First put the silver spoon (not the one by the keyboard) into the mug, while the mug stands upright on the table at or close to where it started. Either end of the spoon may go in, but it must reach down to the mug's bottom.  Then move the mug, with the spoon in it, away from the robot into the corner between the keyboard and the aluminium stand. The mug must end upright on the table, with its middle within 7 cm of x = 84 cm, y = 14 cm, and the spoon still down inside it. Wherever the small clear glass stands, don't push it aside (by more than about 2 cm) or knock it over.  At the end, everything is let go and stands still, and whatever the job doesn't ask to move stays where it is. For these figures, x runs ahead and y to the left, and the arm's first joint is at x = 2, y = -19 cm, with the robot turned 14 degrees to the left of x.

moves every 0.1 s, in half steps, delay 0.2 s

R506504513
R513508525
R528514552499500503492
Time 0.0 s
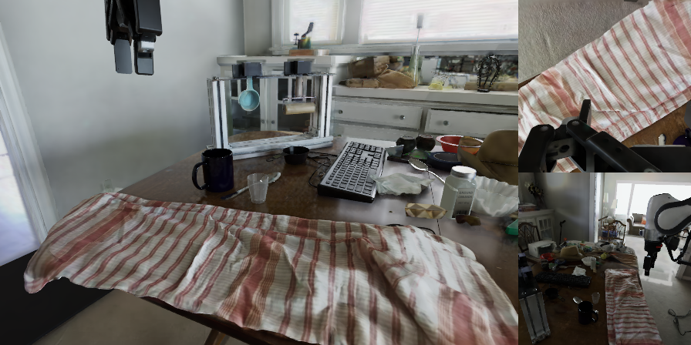C522 R458515355492599491440502580085e362402318

R541518575499500503492
R548518583498500505493
R552522590498500505494
R557524592498502507494
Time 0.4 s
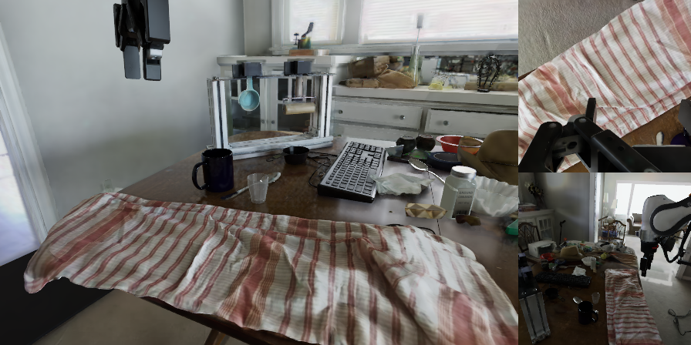C522 R461516362491599490438503579077e367402321

R559524596498502507494
R546518573499502504500
R547518575498502507493
R546516577498502507493
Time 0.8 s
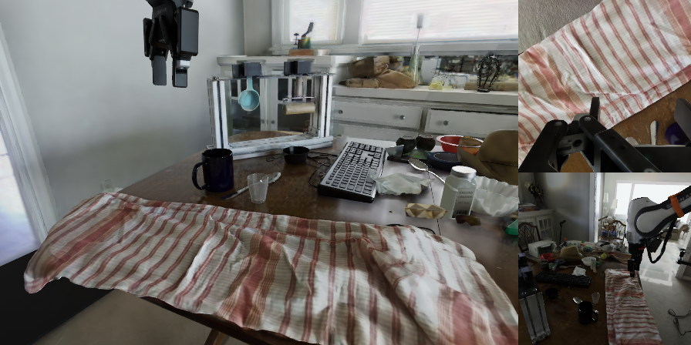C522 R466520372490599489437502578070e376403328

R550516589498502507493
R537512570498502507500
R537514572496502508493
R539516576497504510493
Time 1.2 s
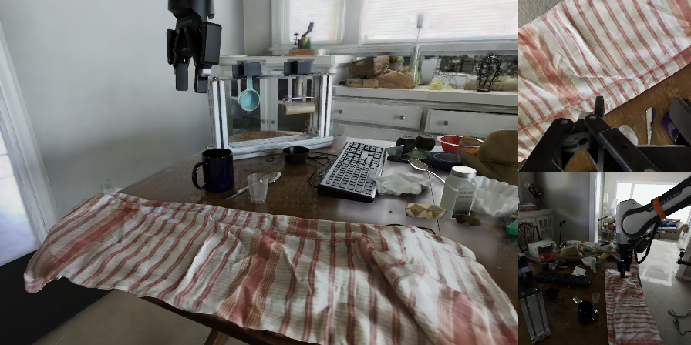C522 R473522382490599489437502577063e385406334

R544516584497504510494
R534512569497504510500
R537516572496502508494
R541516575496502508494
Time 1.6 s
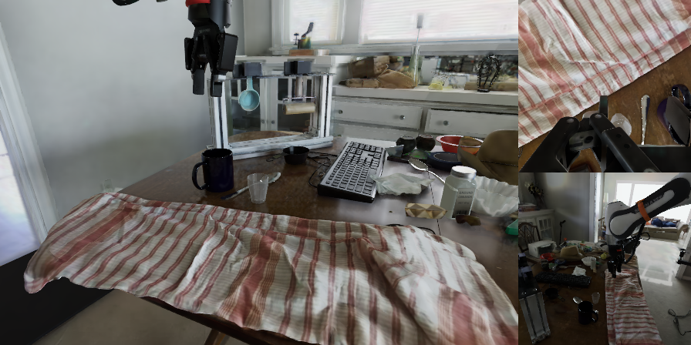C522 R478525393488598488436502577056e394410341

R545516586497502510495
R534512569496502508500
R538516574496502508493
R541518577496502508493
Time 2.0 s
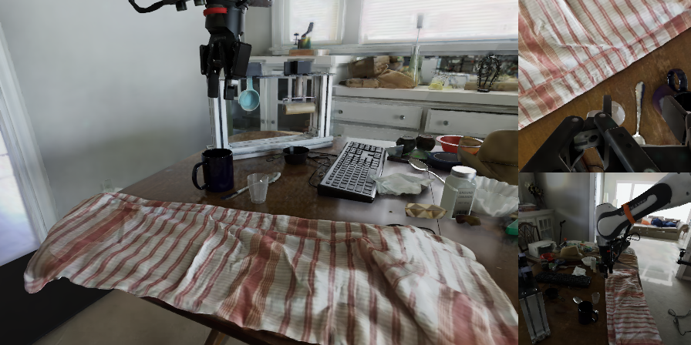C522 R484528403486598486435502576050e401415348

R546518586497502510494
R536514568496504508500
R539518571496504508494
R541522577496504508494
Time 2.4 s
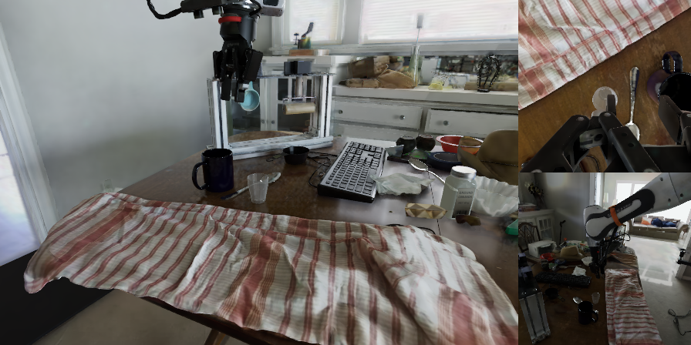C522 R488530411485598485435501576043e408422353

R544522584496502508495
R543544581496502508500
R537564572496502508500
R532564555496502508500
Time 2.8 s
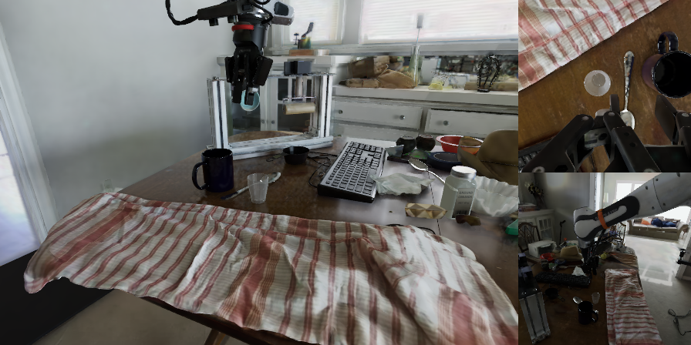C522 R494534422483597484434501576037e415432360

R521576537498504507494
R515580525498504505494
R508586516498504505495
R508562516
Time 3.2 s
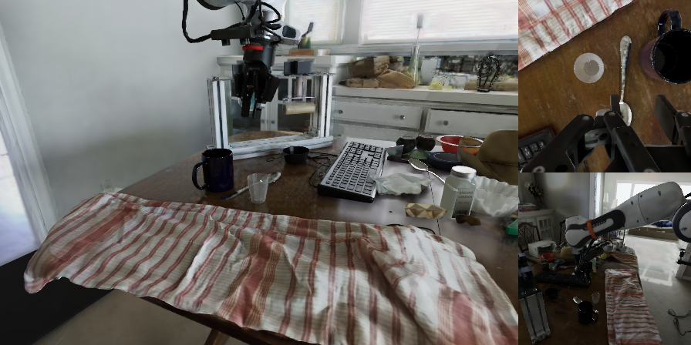C522 R497544427481597483434501575034e420442366

R508566516
R510572518
R508582516
R507566514
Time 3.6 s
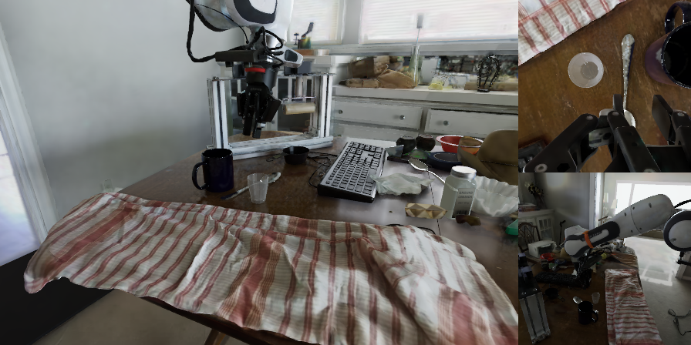C522 R497555427479596481434500575031e423449368

R507564514
R507556514
R510552516
R509548514
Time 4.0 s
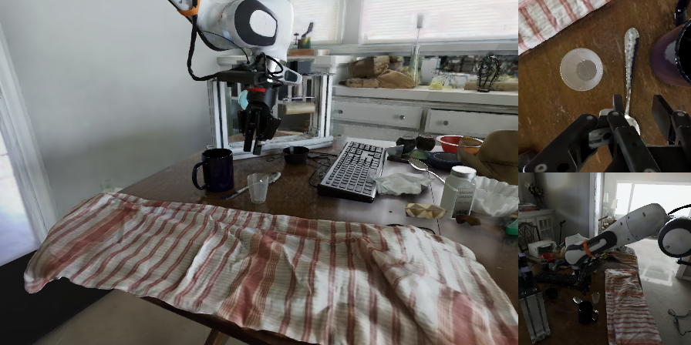C522 R497567427479596481434500575031e425455369

R509542514
R507534514
R507526514
R507522514
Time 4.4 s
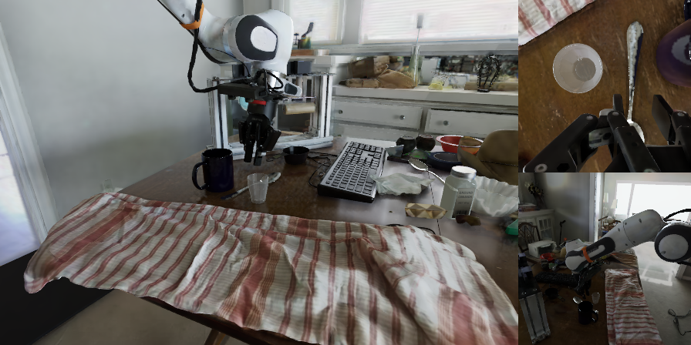C522 R497573427479596481434500575031e426458370

R506520513
R506522513
R508522512
R508518512
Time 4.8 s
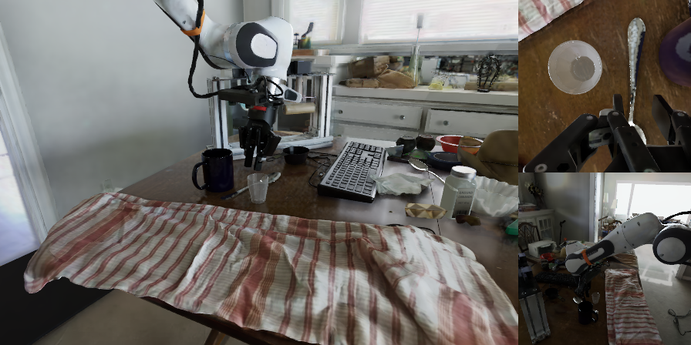C522 R497576427479596481434500575031e426460370

R508512512
R508506512
R506504513
R506502511
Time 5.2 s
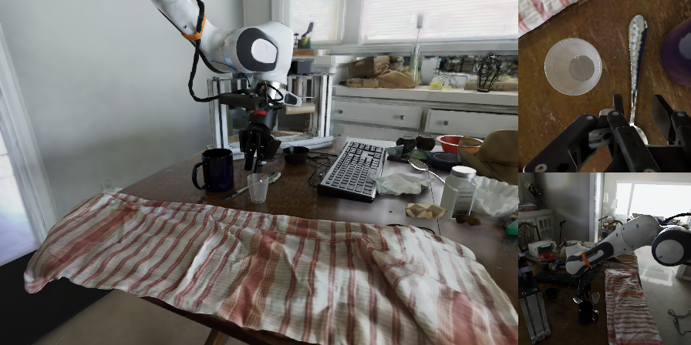C522 R497578427479596482434500575031e427462371

R503502508
hold
hold
hold
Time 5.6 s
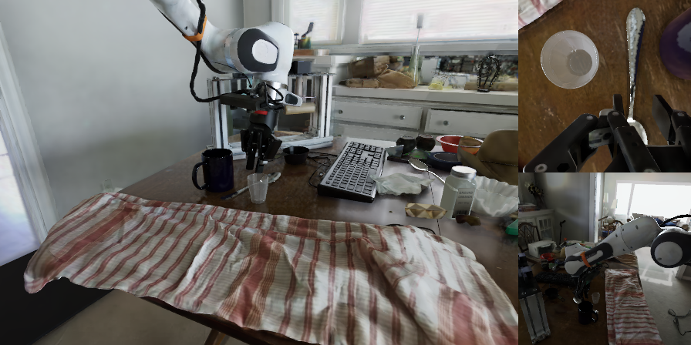C522 R498578429480596483435500576031e427463371

R499498496
R498498494
R498498494
R497498497
R497498497
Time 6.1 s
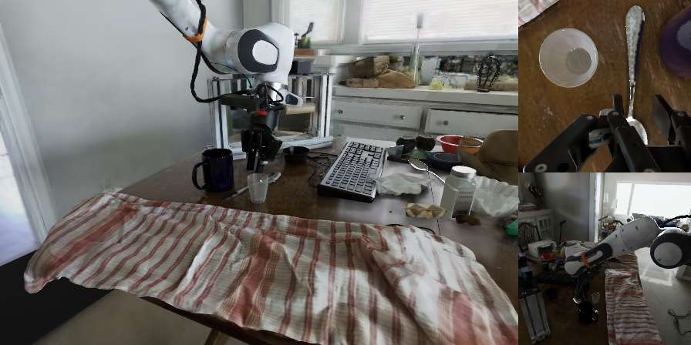C522 R498579429480596483436500576031e427463371

R497498497
R497498497
R497498497
R497498497
R497498497
R497498497
R497498497
R497498499
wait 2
R500506500
R501516504501502502500
R501532504501506502500
R504546505500508500500
R506544506500506500500
R510546509
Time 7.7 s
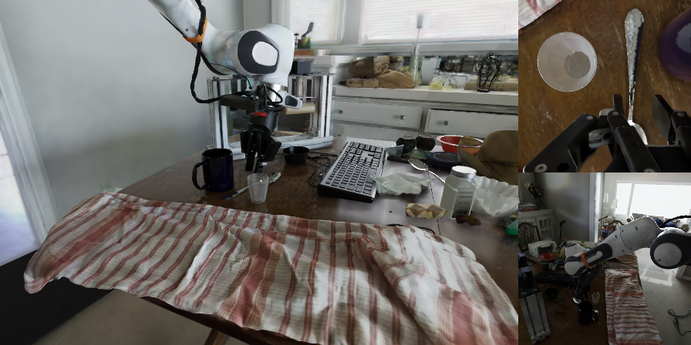C522 R496581428478596482437500577031e427464371

R513540513
R515534512
R515530514502504495500
R515530514502504495500
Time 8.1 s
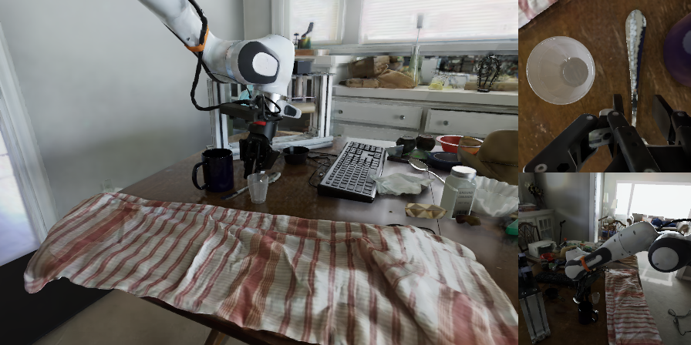C522 R496585428476595481437500578031e428467372

R517526513502504495500
R518528515504502494500
R518530515504502494500
R518530515504502494500
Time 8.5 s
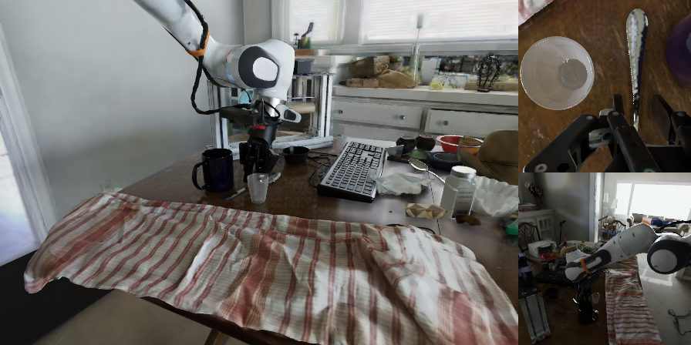C522 R495587427476595481438500578031e428469372

R517528513504502494500
R518522515504502494469
R518518515504502494469
R518514515504502494472
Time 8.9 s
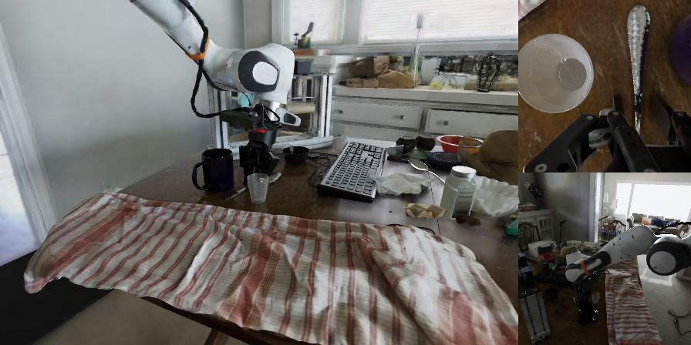C522 R495589427476595481438500578029e428470372

R518514515502502495481
R517514513502502495490
R515514512502502495494
R510514509503502497494
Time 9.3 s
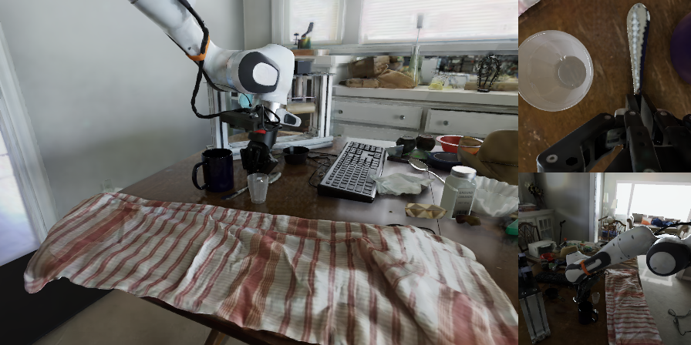C522 R496590428477596482438500578006e428471372

R506514504501500497494
R503514501
R500514500
R500514500
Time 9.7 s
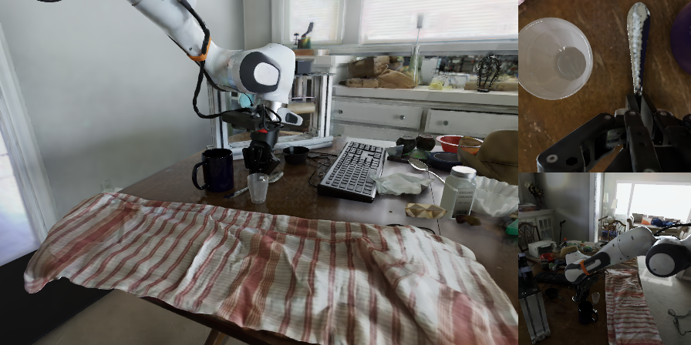C522 R497590429478596483438500579006e428472372

R500514500
R500514500
R497514499
R497514499
R497514499
R497514499
R497514499
R497514499
R497514499
R497498497500496500494
R494480496500492500494
R485454488500482500494
R477428483500472500494
R471396476503462497494
R467370471506458492494
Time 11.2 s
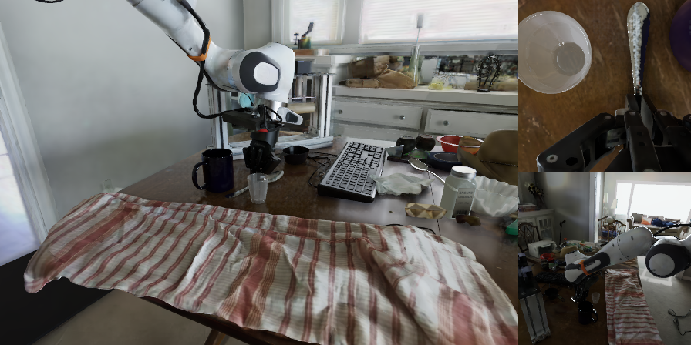C522 R498589430479596484436499577006e428470372

R463354473513456487494
R455348473518454483494
R448346471521454482494
R443348469524454483494
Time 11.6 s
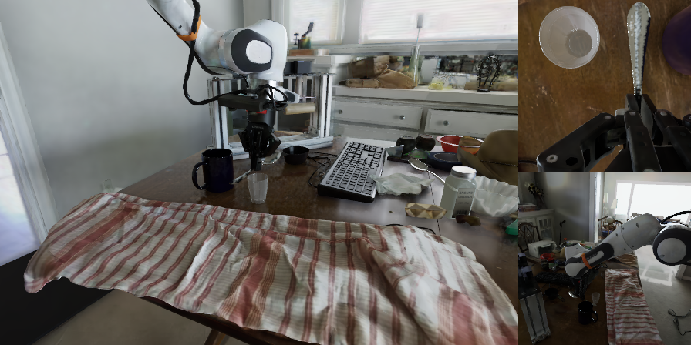C522 R499573433489599488423499564006e424455370

R440352468526452485494
R440358468528452484494
R435382470531452485494
R428404474531454487494
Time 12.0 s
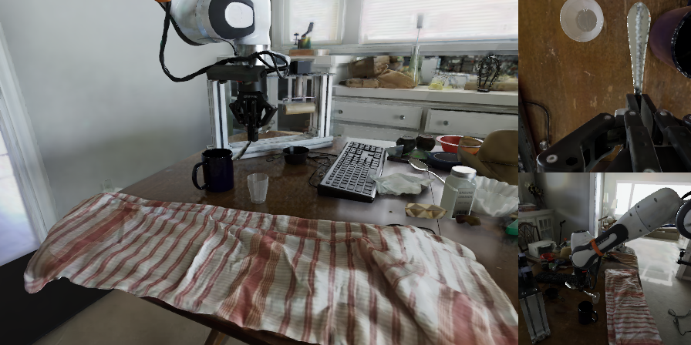C522 R498557435500600500413499550006e418438363

R419434479532454489494
R416454483532454489494
R415466487532454489494
R417470486533454491494
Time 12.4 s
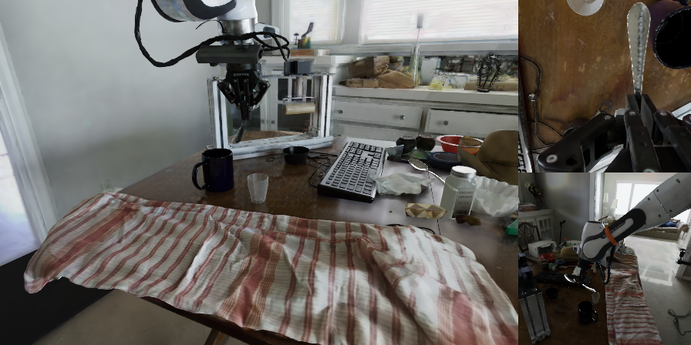C522 R493544436505598519405499532006e412425354

R420470488533454491494
R424470488535452490494
R424470488535452490494
R425472490533452493494
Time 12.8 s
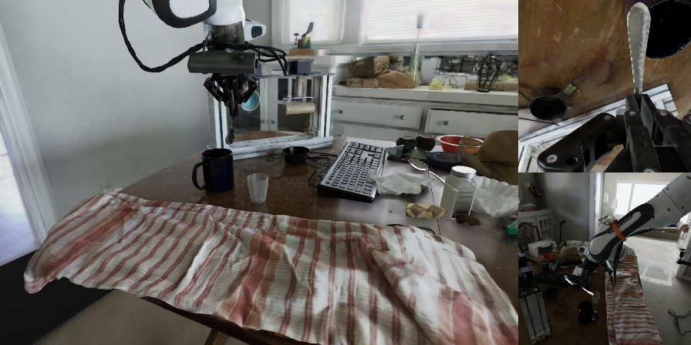C522 R485542439501591542401496511006e412421345

R427474491532454493494
R431476496530458494494
R435484497522462497494
R441488499519466500494
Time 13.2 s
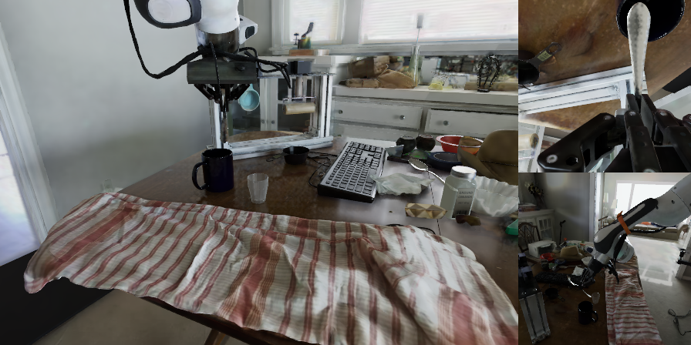C522 R479538440495581558400498493006e413420338

R442490499517468500494
R443488501517470500494
R446486502517470500494
R453488499512476498494
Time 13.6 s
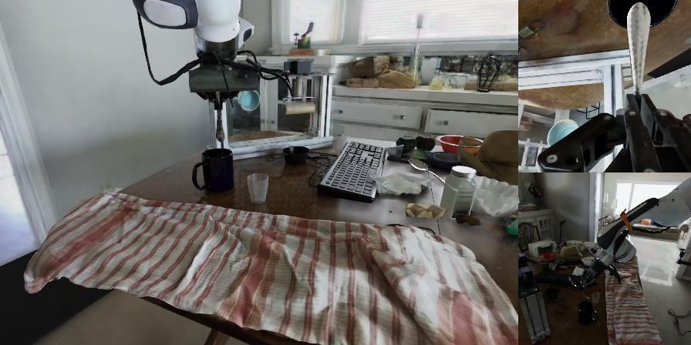C522 R475538441487575565402498483006e416421333

R456486500510478499494
R454486501511476501494
R456486500508480499494
R464486500506482498494
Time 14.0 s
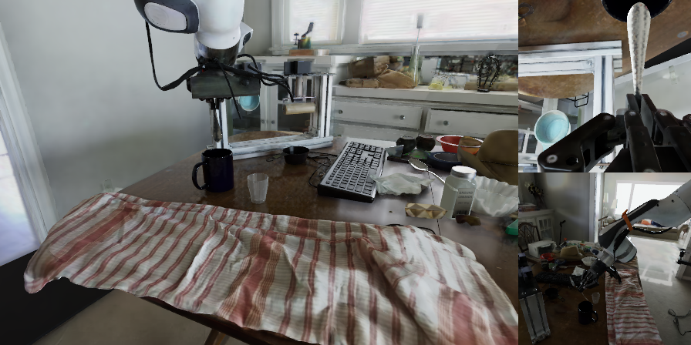C522 R473537441483572568403499477006e418422331

R468486498504486499494
R468486498503486497494
R469486496503486497494
R469486496501488497494
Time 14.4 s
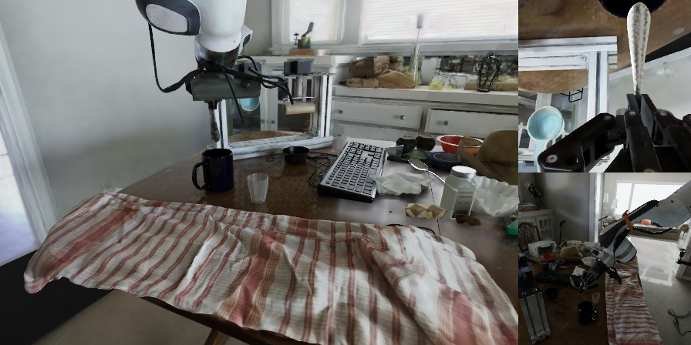C522 R472537441481570569403498475006e419423330

R472490493501490497494
R478494491499494498494
R483498489
R490500489
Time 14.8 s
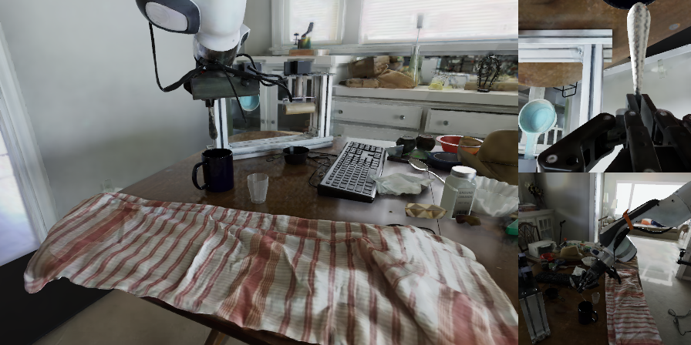C522 R470536442478568570405500470006e418422330

R495500491
R498498494
hold
hold
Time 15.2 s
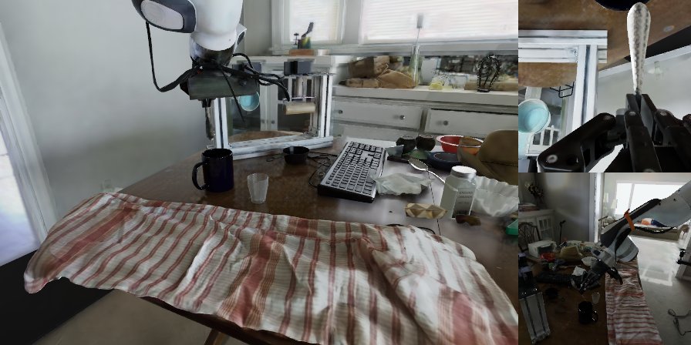C522 R468536441478569569405500469006e417421329

hold
hold
hold
hold
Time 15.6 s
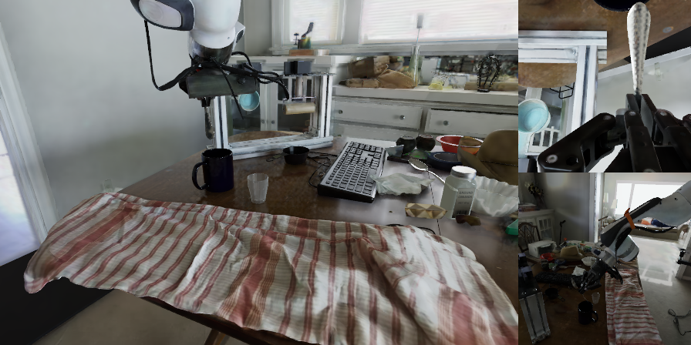C522 R468535441478570568405500469006e417421329

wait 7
R505506502505500502494
R509508501510500503494
R516524499517500507494
R524536496525498506494
R526556495525498506494
R526572495525498504494
R521584499518498502494
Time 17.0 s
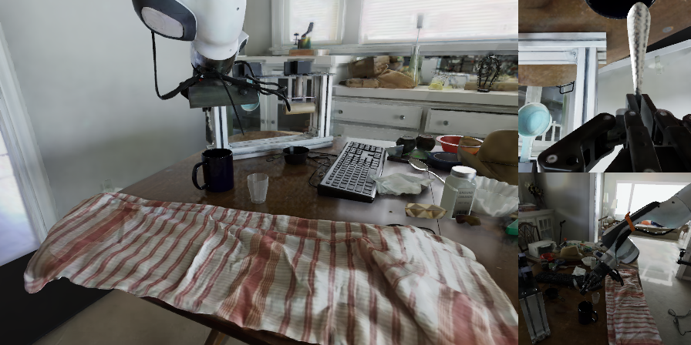C522 R469540438476564573405499470006e421425326

R518584502513498500494
R517570507508500497494
R518560509504500494494
R518552511502500493494
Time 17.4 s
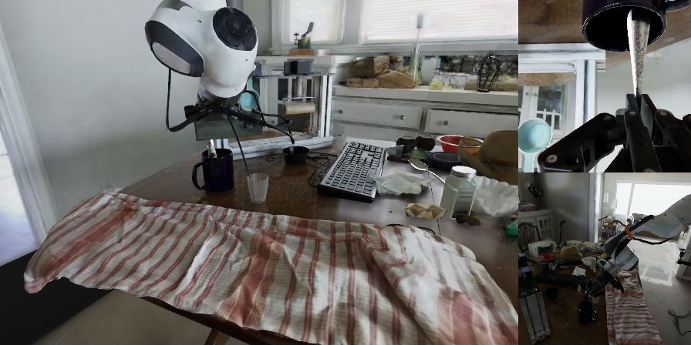C522 R470550436473559576405497469006e429433323

R518548509499500492494
R516544509499498492494
R513540508499498492494
R513536508499498492494
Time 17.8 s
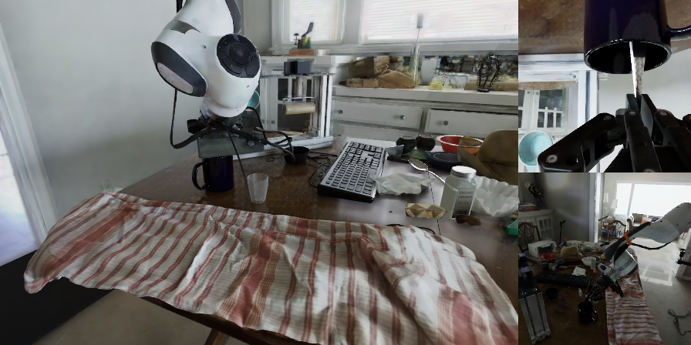C522 R471557435473557578405497470006e433439321

R513534508497498492494
R513534506497498492494
R511528509497498491494
R511528507497498491494
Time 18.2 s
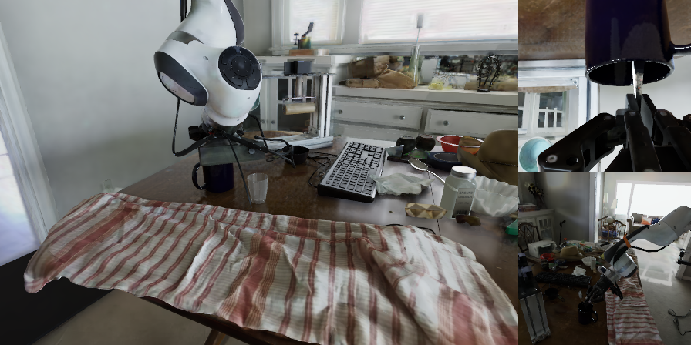C522 R471560435473556578405496470006e435442321

R511526507497498491494
R511524507497498491494
R511520507497496492494
R509518507497496492494
